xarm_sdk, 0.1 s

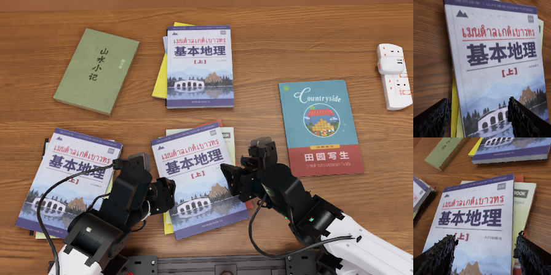R 229 -37 109, 62 57 -55, 37 -82 -43, 53. L 183 135 104, 48 -34 -81, 9 -90 43, 52. Camera 32 35 897, 32 -1 -95, -3 -100 0
right.set_servo_cartesian([229.5, -36.8, 108.9, -141.6, -45.9, -5.3])
right.set_gripper_position(499)
left.set_servo_cartesian([183.1, 134.8, 104.2, 151.9, -23.4, 17.9])
left.set_gripper_position(496)

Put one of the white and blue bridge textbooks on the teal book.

right.set_servo_cartesian([229.7, -35.1, 99.3, -141.4, -45.9, -6.1])
right.set_gripper_position(493)
left.set_servo_cartesian([188.3, 133.7, 99.2, 150.5, -30.9, 25.5])
left.set_gripper_position(490)
